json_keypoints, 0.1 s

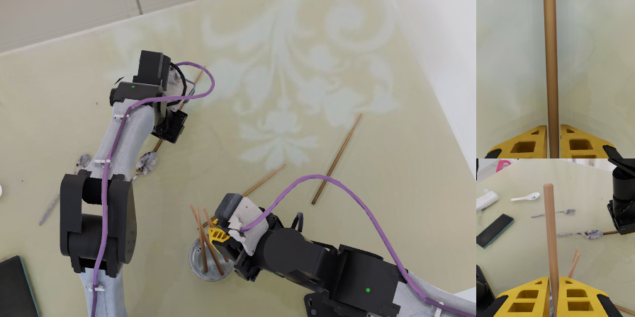R 162 7 258, 54 71 -46, 73 -66 -16, 4. L 434 69 13, 13 -12 -98, -63 -77 1, 5. Camera 51 -4 1060, 26 -5 -96, -20 -98 0
{"right": {"points": [97.8, -78.2, 312.9, 153.5, 14.4, 259.4, 170.8, -1.3, 255.6]}, "left": {"points": [418.2, 83.0, 131.1, 425.7, 59.3, 13.1, 441.6, 78.8, 12.9]}}

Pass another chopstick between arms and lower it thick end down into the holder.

{"right": {"points": [99.1, -77.6, 281.7, 157.3, 16.7, 234.5, 172.2, 3.8, 231.3]}, "left": {"points": [418.2, 83.0, 131.1, 427.1, 61.1, 13.0, 440.1, 77.0, 12.9]}}
